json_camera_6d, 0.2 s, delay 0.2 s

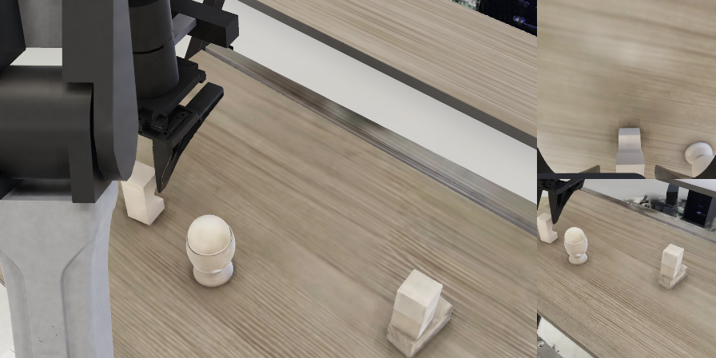R -138 -8 721, 0 67 74, 88 36 -32, 60. Camera 593, 0 -67 -74
{"arm": {"position": [-0.138, -0.008, 0.721], "rotation": [0.478, -0.651, 0.589, 0.878, 0.356, -0.319], "gripper": 0.060}}

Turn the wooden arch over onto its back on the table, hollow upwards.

{"arm": {"position": [-0.135, -0.001, 0.727], "rotation": [0.458, -0.555, 0.694, 0.887, 0.339, -0.314], "gripper": 0.060}}
